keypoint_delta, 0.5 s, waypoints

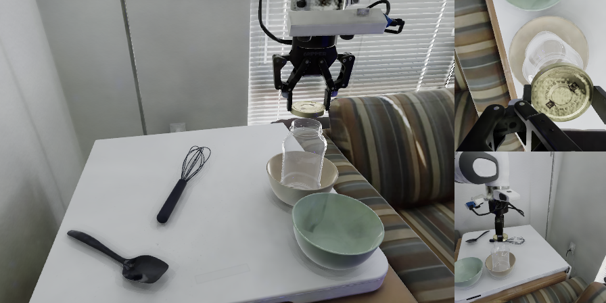R 151 232 555, 2 100 -2, -100 2 4, 66. Camera 447, -1 51 86, 100 2 0

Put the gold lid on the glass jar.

R502513493457502507536499503
